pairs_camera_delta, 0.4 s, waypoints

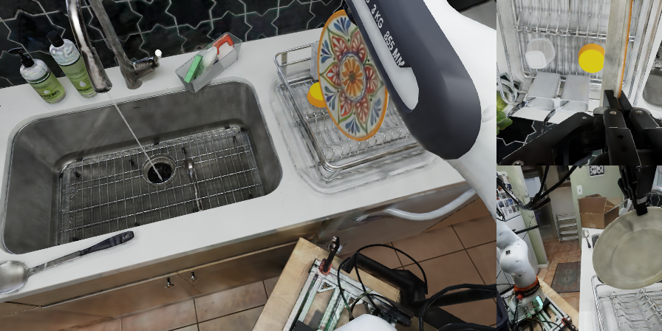R 211 -233 545, 7 21 98, -94 34 0, 4. Camera 748, -2 -47 -88

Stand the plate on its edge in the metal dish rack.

position x=+1 y=+22 z=+45 rotation rx=-0.1 ry=-0.1 rz=+0.1 grip=-4
